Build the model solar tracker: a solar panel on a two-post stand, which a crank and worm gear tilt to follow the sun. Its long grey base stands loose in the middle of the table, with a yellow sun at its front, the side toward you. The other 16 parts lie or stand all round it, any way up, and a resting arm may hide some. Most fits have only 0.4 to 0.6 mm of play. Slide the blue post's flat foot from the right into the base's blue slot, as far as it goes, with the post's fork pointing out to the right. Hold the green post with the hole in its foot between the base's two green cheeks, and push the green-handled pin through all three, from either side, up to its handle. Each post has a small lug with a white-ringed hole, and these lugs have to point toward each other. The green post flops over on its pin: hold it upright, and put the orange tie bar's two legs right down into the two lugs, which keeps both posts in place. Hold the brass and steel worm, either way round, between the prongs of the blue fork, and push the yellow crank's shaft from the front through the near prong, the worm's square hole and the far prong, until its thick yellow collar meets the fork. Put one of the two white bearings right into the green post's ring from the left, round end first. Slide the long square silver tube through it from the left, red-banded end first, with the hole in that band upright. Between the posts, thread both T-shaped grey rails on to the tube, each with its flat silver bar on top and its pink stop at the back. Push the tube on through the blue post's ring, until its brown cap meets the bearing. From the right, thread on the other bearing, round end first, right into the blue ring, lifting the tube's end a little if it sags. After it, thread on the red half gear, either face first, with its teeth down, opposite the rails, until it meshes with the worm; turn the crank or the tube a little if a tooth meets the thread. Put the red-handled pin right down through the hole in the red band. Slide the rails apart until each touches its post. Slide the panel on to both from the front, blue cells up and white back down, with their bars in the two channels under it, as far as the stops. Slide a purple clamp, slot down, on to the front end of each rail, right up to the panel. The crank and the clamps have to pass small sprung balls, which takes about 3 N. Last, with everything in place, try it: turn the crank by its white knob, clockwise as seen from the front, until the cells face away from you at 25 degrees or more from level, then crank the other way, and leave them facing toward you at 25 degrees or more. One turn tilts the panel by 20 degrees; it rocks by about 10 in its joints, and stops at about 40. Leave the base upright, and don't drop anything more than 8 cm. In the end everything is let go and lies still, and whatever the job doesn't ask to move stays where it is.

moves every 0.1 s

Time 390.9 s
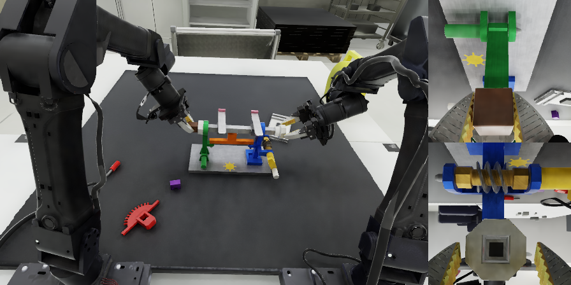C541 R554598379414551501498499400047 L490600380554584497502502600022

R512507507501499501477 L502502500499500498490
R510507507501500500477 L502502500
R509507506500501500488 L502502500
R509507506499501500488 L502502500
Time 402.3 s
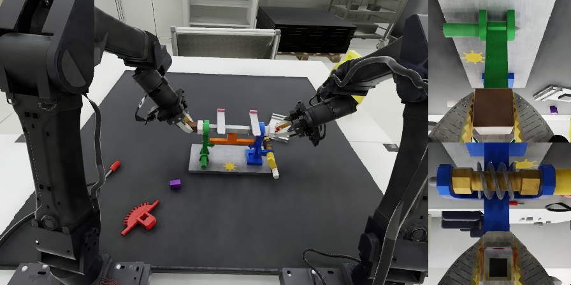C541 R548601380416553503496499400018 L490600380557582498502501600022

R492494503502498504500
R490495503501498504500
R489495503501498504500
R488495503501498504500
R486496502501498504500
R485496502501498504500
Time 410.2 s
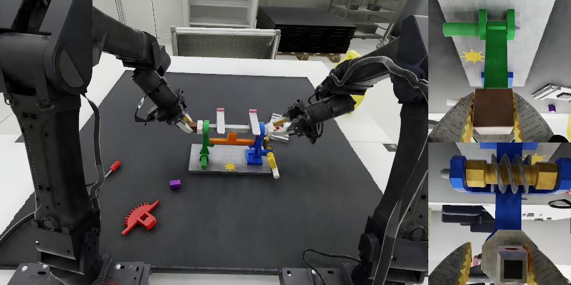C541 R547600382414551504497502400032 L490600380558582499501501600022

R486500489498497502500
R486500489498497502500
R486500489498497502500
R486500489498497502500
R486500490498497502500
R486500491498497502500
R486500491498497502500
R486500491498497502500
R486500491498497502500
R486500491498497502500
R486500491498497502500
R486500491498497502500
R486500491498497502500
R486499491498497502500
R486500491498497502500 L500500500499500500515
R486500491498497502500 L500500500499500500515
R486500491498497502500 L501500501500500500512
R491501492498498500500 L494500505
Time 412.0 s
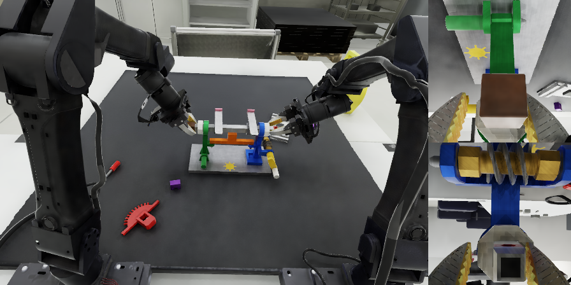C541 R545599381413549502499502400033 L492600379558581497503501600036

R496503493 L492501505
R497503493 L494500504
R497502494 L494501504
R497501496 L495501503
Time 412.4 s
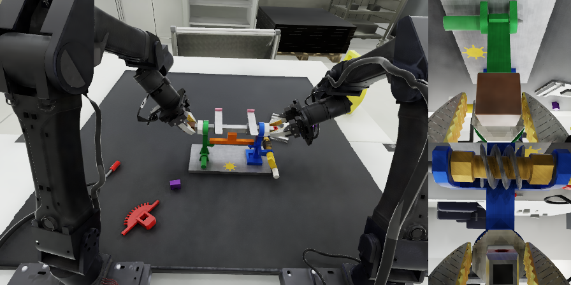C541 R544600381413549501499501400033 L492600379558581498503500600036

R497500497 L496502502
R497499499 L498502500
R497499499 L498502500
R497498499 L499502500
R497498499 L499502500
R497498499 L499502500
R497499499 L499502500
R497498499 L499502500
R497498499 L499502500
R497498499 L499502500
R497498499
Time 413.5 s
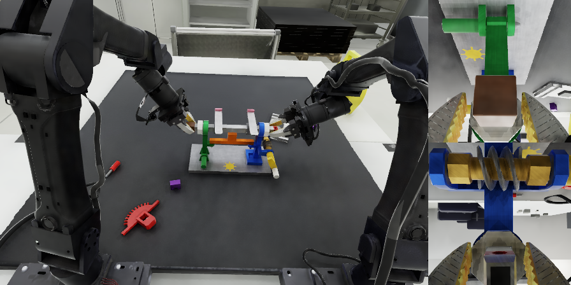C541 R544600380413549501498500400033 L491600380558581499502501600036

R497498499
R497498499
R497498499
R497499499
R497498499
R497498499
R497499499
R497498499 L497500500500500496500
R497498499 L493499500500500492500
R497498499 L491500499500500488500
R497498499 L492501496500502486500
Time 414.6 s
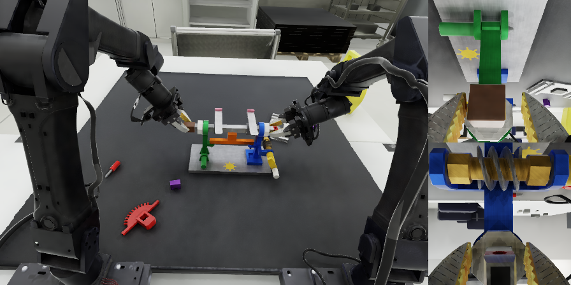C541 R544600380413549501498500400033 L487600381562578500499501600036

R497498499 L493502494500503484500
R497498499 L495501495500503484500
R497498499 L499501494500503487500
R497498499 L501500494501503488500
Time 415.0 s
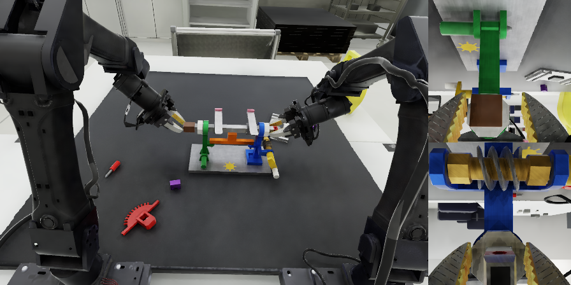C541 R544600380413549501498500400033 L483600382570571500499501600036

R497498499 L500500493500503488500
R497498499 L498501494500502488500
R497498499 L500502494500502490500
R497498499 L500501493500502490464
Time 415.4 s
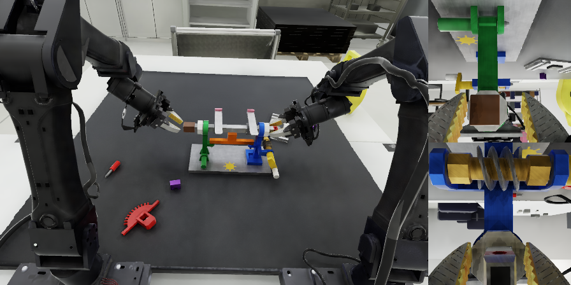C541 R544600380413549501498500400033 L481600382576564501500499600023

R497498499 L499500493499502489464
R497498499 L499501493499501491489
R497498499 L502501494500501493500
R497498499 L505499494500502495500
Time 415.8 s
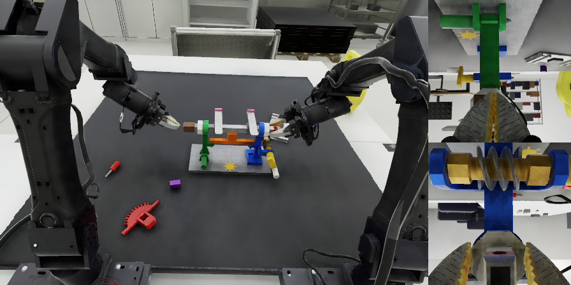C541 R544600380413549501498500400033 L480600382580560500500500600000

R497498499 L505500494499502496500
R497498499 L504500494499501496500
R497498499 L504500495500501497500
R497498499 L503500495
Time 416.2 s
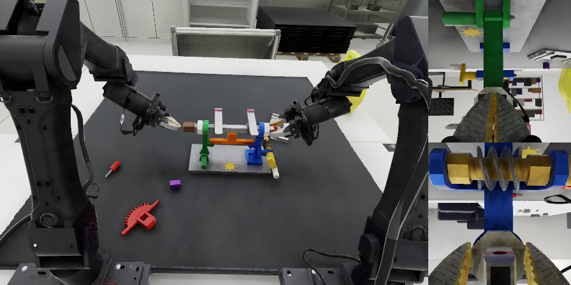C541 R544600380413549501498500400033 L480600381581558499501500600000

R497498499 L502499497
R497498499 L502499499
R497498499
R497498499
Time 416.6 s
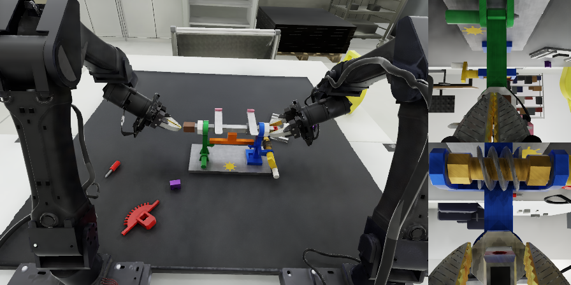C541 R544600380413549501498500400033 L481600380582557499501501600000

R497498499
R497498499
R497498499
R497498499 L503498500
R497498499 L506498501
R497498499 L505498501
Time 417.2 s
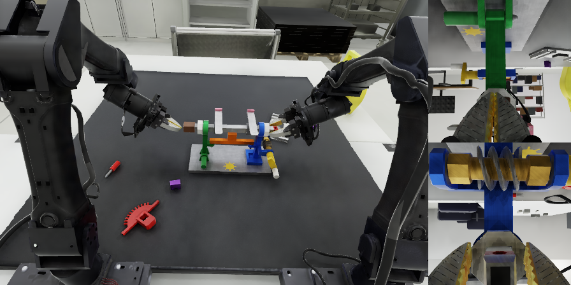C541 R544600380413549501498500400033 L481601380582557499501500600000

R497498499 L507497500
R497498499 L508496500
R497498499 L509495500
R497498499 L509494500
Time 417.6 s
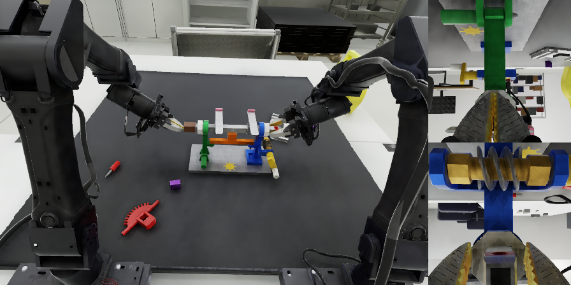C541 R544600380413549501498500400033 L483601380582557499502500600000

R497498499 L507494500
R497498499 L506494499
R497498499 L504494500
R497498499 L503493500
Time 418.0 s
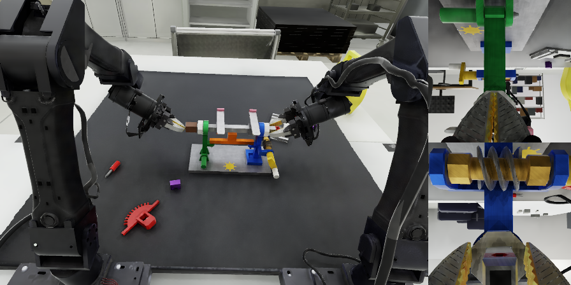C541 R544600380413549501498500400033 L484601380582557499501501600000

R497498499 L503493500
R497498499 L503493500
R497498499 L503494500
R497498499 L502496500
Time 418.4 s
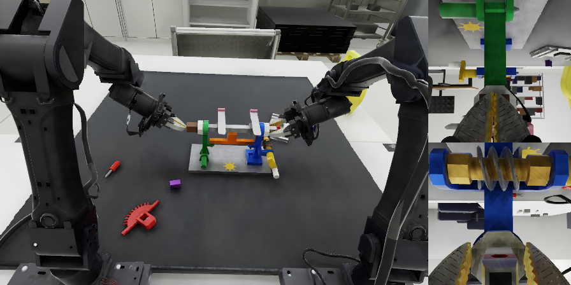C541 R544600380413549501498500400033 L484600380582558499501500600000

R497498499
R497498499
R497498499
R497498499
R505494500500500500500
R513490500
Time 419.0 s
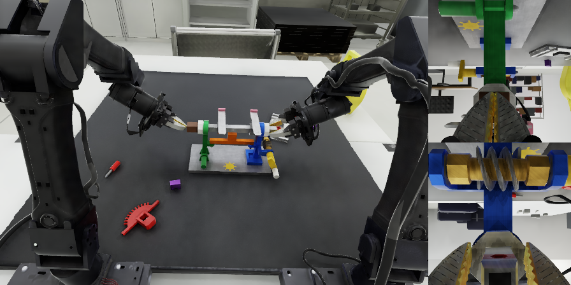C541 R544600379413549500499497400033 L485600380582558499501500600000

R519486501
R524482509506501500500
R527482510506501500500
R531483510506502499500
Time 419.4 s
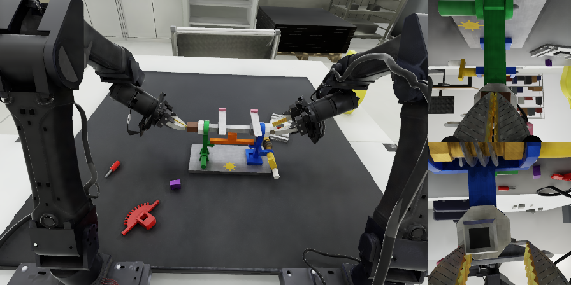C541 R546595378412548497500495400033 L485600380582558499501500600000

R531479517510501497500
R531477525514500496500
R526471527519496492500
R522471524521493490500
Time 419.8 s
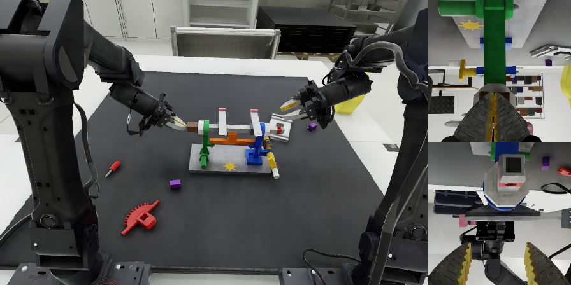C541 R551584382413549501502506400033 L485600380582558499501500600000

R512476516521490487500
R504481510520487486500
R495488501518485484509
R488489498519483484509
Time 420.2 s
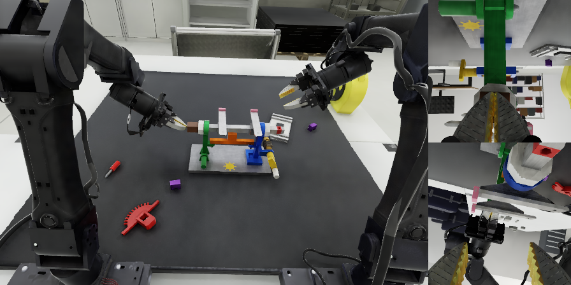C541 R548578384418557498517522404039 L485600380582558499501500600000

R485492493519482484507
R484489492520482484500
R483490491521481485507
R483492491520481485506
